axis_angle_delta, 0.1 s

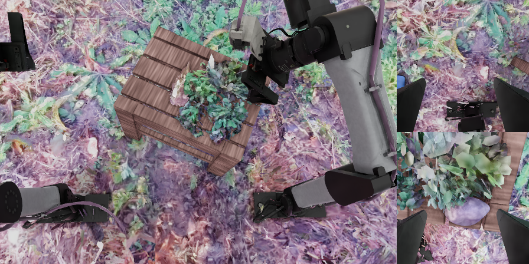R 264 -157 260, 9 56 -83, 96 -27 -9, 87. L 278 354 308, 49 0 -87, 1 -100 1, 87. Camera -19 10 850, 27 -6 -96, -2 -100 6

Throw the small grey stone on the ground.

right position: 0.2 -1.0 -3.0; rotation: -0.85 0.24 -0.47 7.9
